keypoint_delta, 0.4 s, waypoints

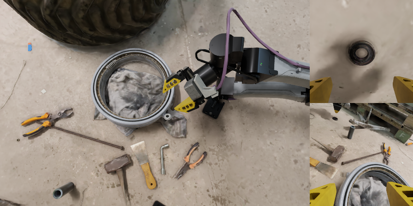R 52 474 111, -81 27 -52, -59 -36 73, 58. L -416 644 -447, 1 100 0, 64 -1 77, 68. Camera 723, 0 98 20, 100 0 0

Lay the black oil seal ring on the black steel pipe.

R500500500502502497497498503 L503563501503499502498499495
